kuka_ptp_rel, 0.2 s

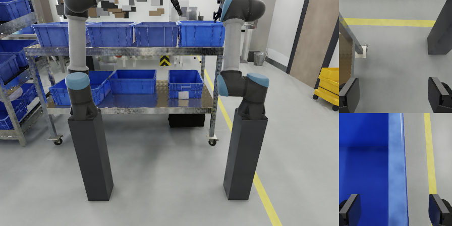R joints -188 -61 57 -129 -85 -6, 850 -443 675, 68 0 -73, 0 -100 0, 59. L joints -247 -81 64 -100 -100 20, 330 -76 744, 0 -47 -88, -100 0 0, 60. Camera -1045 -3 758, 89 -1 -45, -1 -100 0

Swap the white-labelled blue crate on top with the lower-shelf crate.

R: PTP_REL {A1 -0.47, A2 -3.95, A3 5.58, A4 -9.36, A5 0.94, A6 0.50}
R: GRIP(59.7)
L: GRIP(59.8)
